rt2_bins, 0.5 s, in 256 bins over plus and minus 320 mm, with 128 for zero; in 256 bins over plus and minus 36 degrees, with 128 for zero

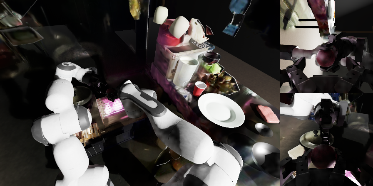R 445 189 528, 40 85 -34, 90 -43 1, 46. L 467 222 536, -39 -90 -21, -7 -19 98, 85. Camera -129 -28 1114, 71 3 -71, 6 -100 3

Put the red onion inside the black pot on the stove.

0 128 128 128 128 128 128 236 126 122 127 128 128 128 0
